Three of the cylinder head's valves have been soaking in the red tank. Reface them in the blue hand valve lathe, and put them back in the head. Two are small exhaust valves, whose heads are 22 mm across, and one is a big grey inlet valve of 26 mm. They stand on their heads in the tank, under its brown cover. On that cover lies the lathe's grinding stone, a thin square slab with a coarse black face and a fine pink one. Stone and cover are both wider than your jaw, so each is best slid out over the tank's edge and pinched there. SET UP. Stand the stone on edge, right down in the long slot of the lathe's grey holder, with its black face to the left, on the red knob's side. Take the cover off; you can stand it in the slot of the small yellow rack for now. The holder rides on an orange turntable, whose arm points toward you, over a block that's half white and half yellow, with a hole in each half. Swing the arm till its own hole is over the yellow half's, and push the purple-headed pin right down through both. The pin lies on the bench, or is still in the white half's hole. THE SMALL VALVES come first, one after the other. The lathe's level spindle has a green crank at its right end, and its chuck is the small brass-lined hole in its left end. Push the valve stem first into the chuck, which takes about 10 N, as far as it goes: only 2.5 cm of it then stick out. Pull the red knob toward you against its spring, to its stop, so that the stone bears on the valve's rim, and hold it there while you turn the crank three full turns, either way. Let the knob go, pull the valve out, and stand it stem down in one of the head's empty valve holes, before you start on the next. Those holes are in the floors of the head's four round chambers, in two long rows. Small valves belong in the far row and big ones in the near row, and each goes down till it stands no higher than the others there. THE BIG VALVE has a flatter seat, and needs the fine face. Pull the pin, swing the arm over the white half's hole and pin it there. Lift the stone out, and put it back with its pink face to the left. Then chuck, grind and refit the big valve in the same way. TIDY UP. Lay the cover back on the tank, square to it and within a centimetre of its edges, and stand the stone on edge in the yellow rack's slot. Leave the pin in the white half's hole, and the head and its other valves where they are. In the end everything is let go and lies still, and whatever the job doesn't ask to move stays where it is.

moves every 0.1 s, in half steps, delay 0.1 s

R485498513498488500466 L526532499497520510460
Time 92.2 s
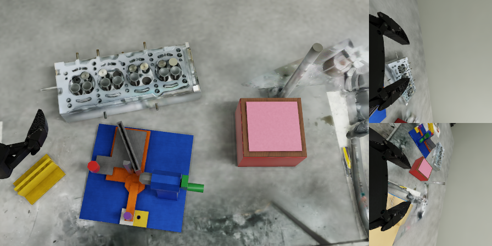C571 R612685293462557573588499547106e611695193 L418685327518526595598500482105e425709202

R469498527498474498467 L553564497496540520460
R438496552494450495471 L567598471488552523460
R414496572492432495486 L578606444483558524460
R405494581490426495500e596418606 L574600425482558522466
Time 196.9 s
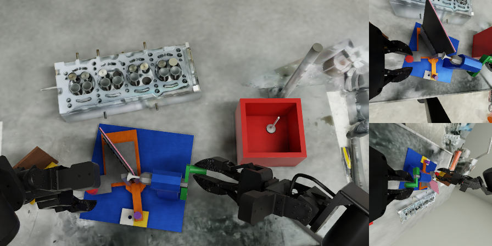C571 R509714296420549536510453587019e630681224 L447734286531595507514503401040e380642221

R502546500 L499502490
R499546490 L499502490
R498544482 L501502490
R499534472 L501502490
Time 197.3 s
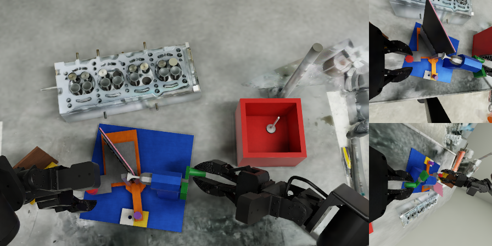C571 R509723295420549536510453587019e629682222 L447734286531595507514503401040e380642221

R497528466e499502472 L499502490
R500500500 L499504490
R500500500500500500490 L501502492
R504482524512502501490 L501502492
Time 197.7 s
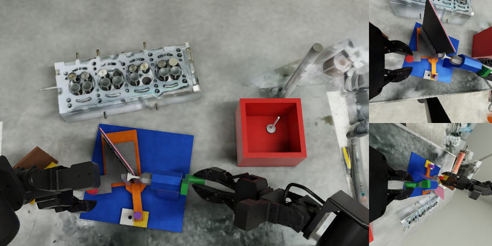C571 R509722295421548537511450586019e629683221 L447734286531595507514503401040e380642221

R501494512 L499504492
R501494512 L499504492
R501494510 L501502492
R501498508 L501502492
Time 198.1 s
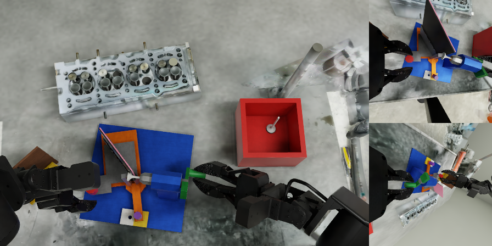C571 R509722295420548537510451586019e629683221 L447734286531595507514503401040e380642221

R501498508 L499504492
R501496508 L499504492
R501496508 L501502492
R501498508 L501502492
R501498508 L499504492
R502508502500502500490 L499504492
R500518496496504502490 L501502492
R500524482 L501502492
R497526470 L499504492
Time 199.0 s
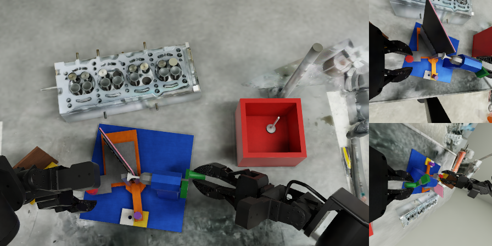C571 R509723294420547537511451587019e629682220 L447734286531595507514503401040e380642221

R496520459 L499504492
R495510453 L501504492
R494496455 L501504492
R496484459 L499502492
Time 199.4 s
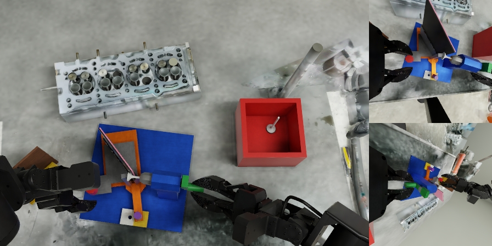C571 R508726286421548537512452587019e630681217 L447734286531595507514503401040e380642221

R497472468 L499502492
R497466474 L501504492
R499460486e503494490 L501504492
R500454496e501498492 L499502492
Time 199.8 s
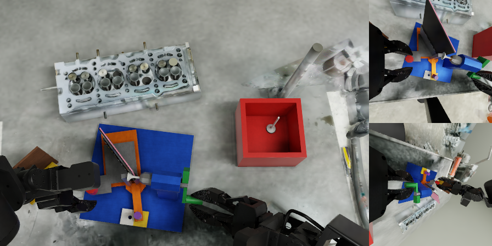C571 R507720279420548536511453588019e632678215 L447734286531595507514503401040e380642221

R501454508 L499502492
R502456518 L501504492
R505460531 L501504492
R506462541 L501502492
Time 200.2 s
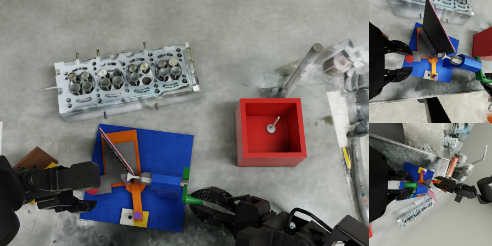C571 R507712280420549535511454588019e632678216 L447734286531595507514503401040e380642221

R507470549 L499502492
R509482553 L499504492
R507500547 L501504492
R507508547 L501502492
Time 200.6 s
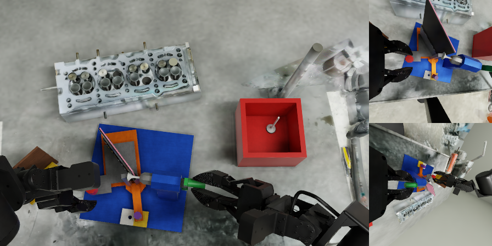C571 R508708289420548537511452587019e630681219 L447734286531595507514503401040e380642221

R508520543 L499502492
R506526539 L499504492
R505534529 L501504492
R506538523 L501504492
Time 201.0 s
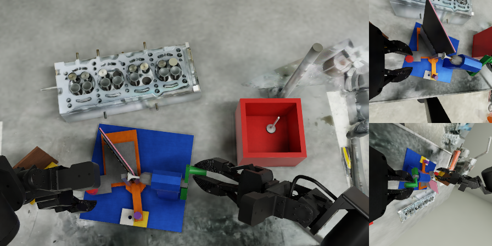C571 R509713296420548536511453587019e629683221 L447734286531595507514503401040e380642221

R503542510 L501502492
R504544504 L499502492
R501542492 L499504492
R500538484 L501504492
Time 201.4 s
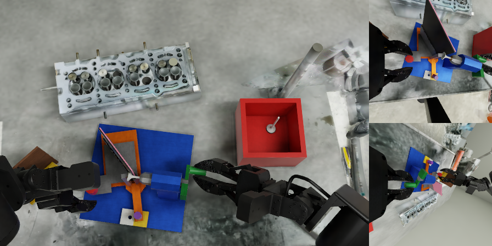C571 R509721296420548536511452587019e628684220 L447734286531595507514503401040e380642221

R499532474 L501504492
R497526468e499502472 L499502492
R496518457e501498470 L499502492
R497510453 L501504492
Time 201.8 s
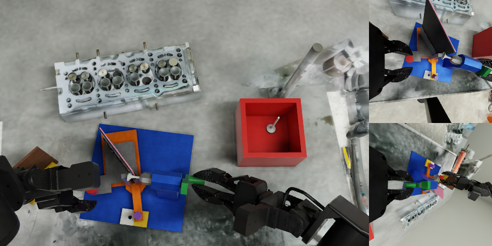C571 R508726290420548537512452587019e628683216 L447734286531595507514503401040e380642221

R496494457 L501504492
R496484461 L501504492
R497472470 L499504492
R498464476 L499502492
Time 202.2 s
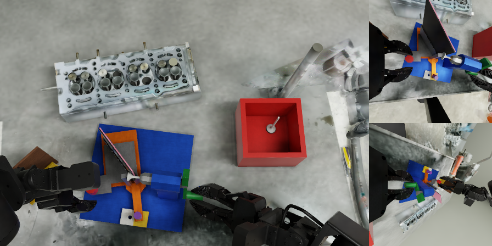C571 R507723281420548537512453587019e630681213 L447734286531595507514503401040e380642221

R499458488 L501502492
R500456496 L501504492
R503454510 L501504492
R504456521e492512499 L499504492
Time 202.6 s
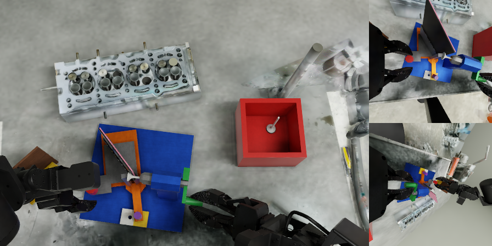C571 R507715279420548536511454588019e631679213 L447734286531595507514503401040e380642221

R505462531e487520505 L499502492
R506466539 L501502492
R507474545 L501504492
R506486543 L501504492
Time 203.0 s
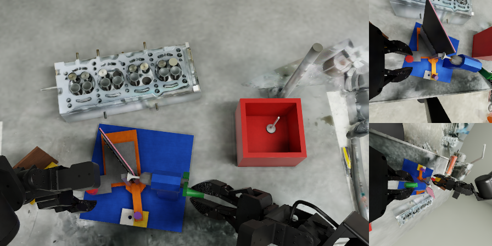C571 R508708285420548536511452587019e629682214 L447734286531595507514503401040e380642221

R504498522 L499502492
R503500508 L499504492
L501504492
L501502492
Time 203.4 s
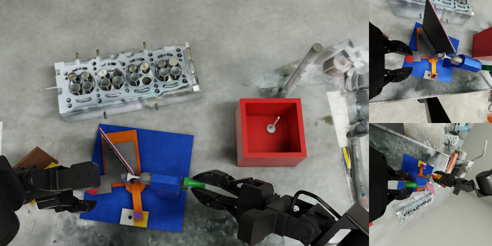C571 R508708287420548537511452587019e629683216 L447734286531595507514503401040e380642221

L499502492
L499504492
L501504492
L501504492
L499504492
L499502492
L501502492
L501504492
L501504492
R502502516 L499502492
R505502531 L499504492
R506512539 L501504492
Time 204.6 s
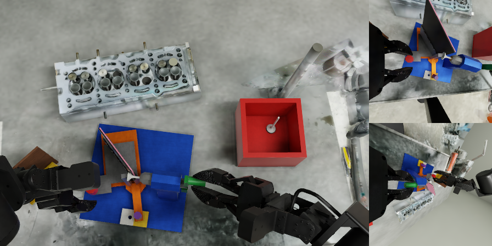C571 R508708290420548537512453587019e628684217 L447734286531595507514503401040e380642221

R506520541 L501504492
R507530535 L499502492
R505534529 L499502492
R504540519 L501504492
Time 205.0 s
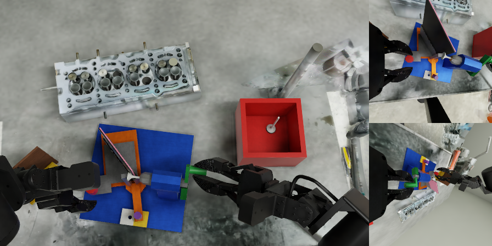C571 R509713296420548536512453587019e627686219 L447734286531595507514503401040e380642221

R503542510 L501504492
R502542498 L501502492
R501542490 L499504492
R498538480 L499504492
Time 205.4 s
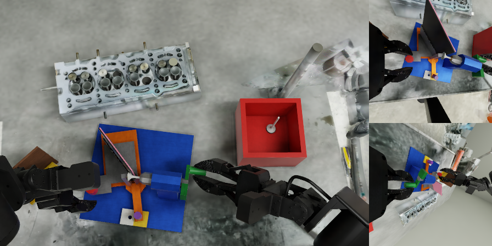C571 R509721296420548537511452587019e626686217 L447734286531595507514503401040e380642221

R497534472 L501502492
R497524468 L501504492
R497518466 L501504492
R498510476 L499502492
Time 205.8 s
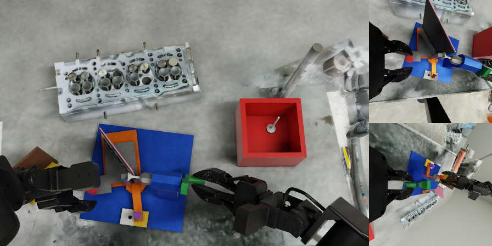C571 R508725290420547538512452587019e627686214 L447734286531595507514503401040e380642221

R501504490 L499504492
Re497504494 L501504492
Re497504494 L501502492
L499504492
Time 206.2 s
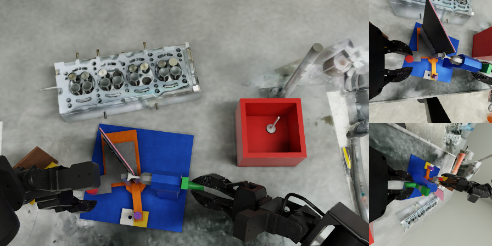C571 R508726289420548537512452587019e627685213 L447734286531595507514503401040e380642221

L499504492
L501502492
L501504492
L501504492
L499502492
L499502492
L501504492
L501504492
L497502508
L494502523
L492500537
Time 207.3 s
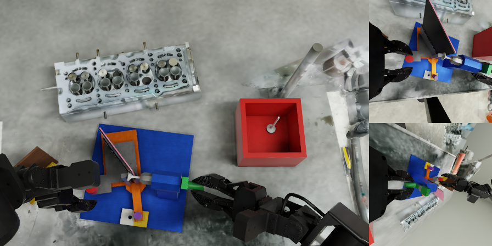C571 R508726289420548537512452587019e627686213 L447734287532595505514501401040e380642223

L492498543
L484478535
L479460528
L494444519523508490500
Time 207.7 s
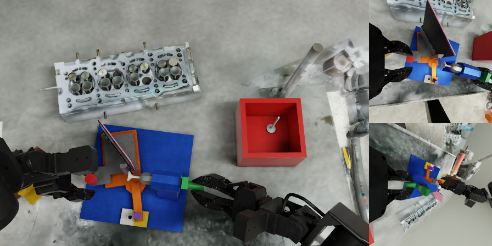C571 R508726289420548537512452587019e627686213 L445731292532595503514499401039e380642222

L509436513546518481500
L526450499555526475500
L536466498561528474500
L543482494561530476500
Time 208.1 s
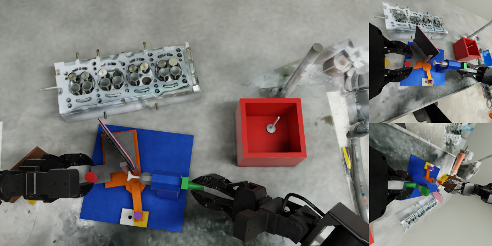C571 R508726289420548537512452587019e627686213 L451719295551580532498538408039e379645204

L543492494561530478500
L535498495561528478500
L525504494561524478500e496496518
L518510498561522478500e493496546
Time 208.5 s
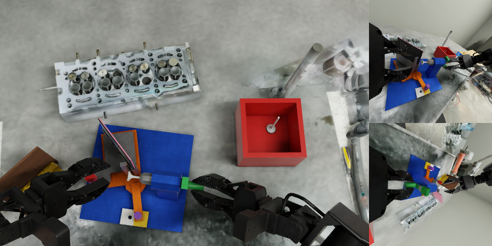C571 R508726289420548537512452587019e627686213 L460715295571548551491578439039e380647198

L517514496560524480500
L508516497550520485500
L504516496537514488500
L500512500519506494500
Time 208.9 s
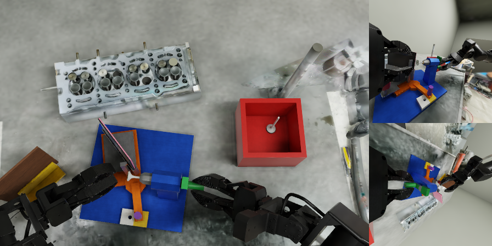C571 R508726289420548537512452587019e627686213 L464715295584516552497597475039e379648207

L496512502
L496502504
L498500504
L498500504
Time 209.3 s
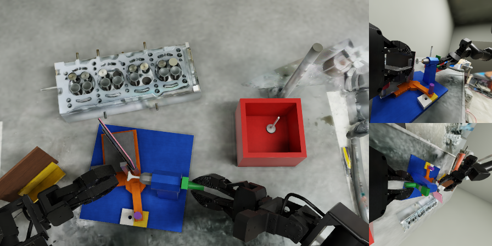C571 R508726289420548537512452587019e627686213 L464717294584516552497597476039e379649210

L496500504
L498500504
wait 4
L516500498
L535500493
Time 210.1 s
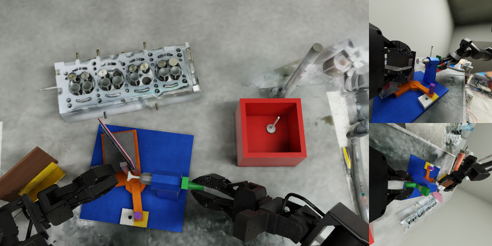C571 R508726289420548537512452587019e627686213 L464717295583516553496597477039e379649211

L546498487
L546500487
L527500493
L511500495
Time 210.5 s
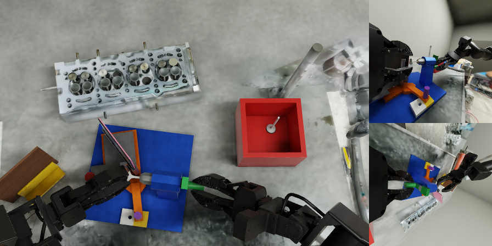C571 R508726289420548537512452587019e627686213 L472716293584515552497597477039e379649212

L502502498498500502461
L502502498500500502461
L500498498500498500472
L500498500500498500479
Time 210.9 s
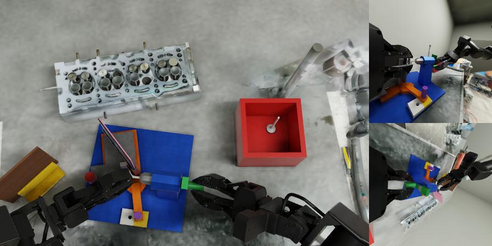C571 R508726289420548537512452587019e627686213 L472717293583517553496597476022e379649212

L500498500500500500479
L500498500500500500479
L492500503
L485500507
L477500508
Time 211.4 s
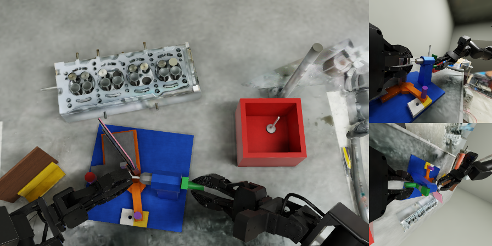C571 R508726289420548537512452587019e627686213 L471717293584517552496597476022e379649212

L473500507
L471500507
L471500507
L471500509
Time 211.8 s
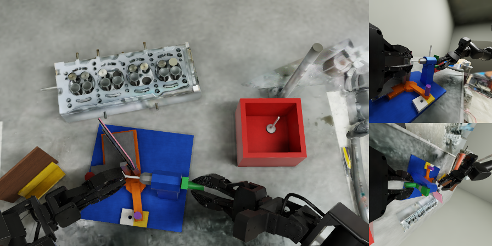C571 R508726289420548537512452587019e627686213 L467717294584516552496597475022e379649211

L471500509
L463500508
L453500507
L447500509
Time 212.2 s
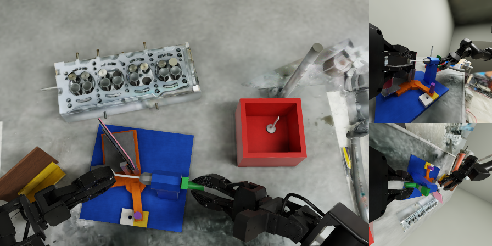C571 R508726289420548537512452587019e627686213 L460717294584516552496597476022e379648209

L445500508
L465500507
L487500505
hold
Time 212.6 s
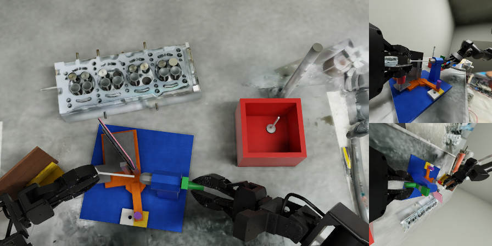C571 R508726289420548537512452587019e627686213 L453717295583516553496597476022e379648208

hold
R502502502500500498516 L497484494
R502502502500500498516 L493466487
R515492493500500498513 L501434506505506507490
R524482482500498500505 L512408525509512513490
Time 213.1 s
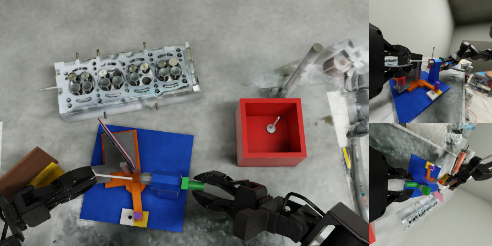C571 R510725290421548538512452587033e628683213 L453711294584519551493597475022e379646206

R543466496496494496500 L520390562519522528490
R559456512491490491500 L525392587524528539490
R567446553488490481500 L523404615533530552490
R568446581483492474500 L516428622538530564490
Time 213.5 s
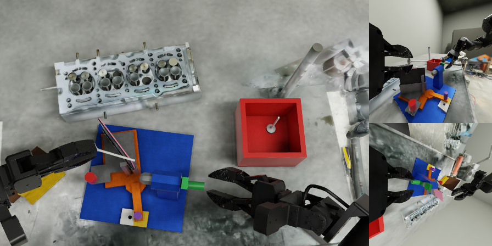C571 R521719291423557528504460592033e633675218 L457692309585536539464593493022e380642215

R572444604486508476500 L507452627539526568490
R577456610488522477500 L503470627539524570490
R578472600482536480500 L499494625539524572490e548472617
R580480599480546484500e474516576 L501502625539524570490e557480610
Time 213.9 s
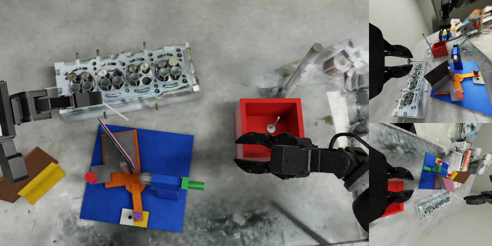C571 R537712311438573529512473595033e633672234 L457688335564567539423558527022e387634239

R581490591473544485500e469508583 L508524623538522566490
R582500585467538487500 L508544619537520568490
R577508570467526489500 L508552595531516551490
R569516555467514489500 L507558571524514537490
